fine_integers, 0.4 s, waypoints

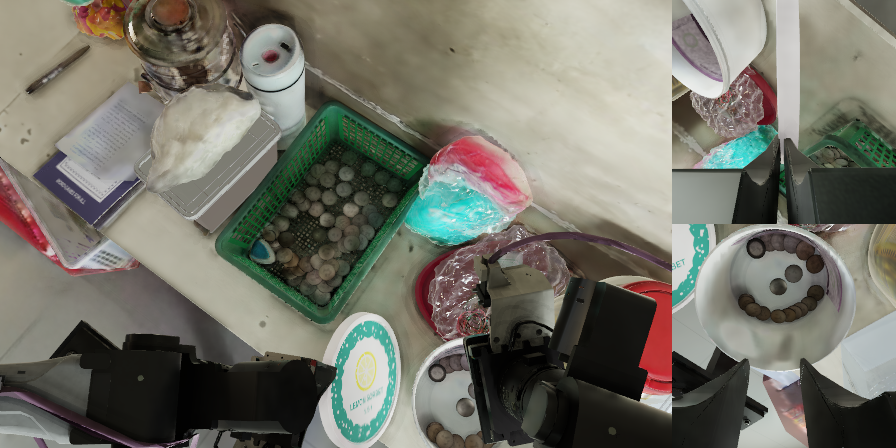R 262 -155 180, 16 18 -97, 71 -70 -1, 37. L 176 12 141, 24 -51 -83, -34 75 -56, 2. Camera 169 -12 795, 24 18 -95, 57 -82 -1
26217,-15538,18017,-27889,-11613,-3344,3729,17587,1171,14081,-6089,28138,-8606,224

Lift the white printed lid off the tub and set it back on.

26070,-15828,19090,-27920,-11533,-3546,3772,17381,1286,14726,-6213,28302,-8491,0
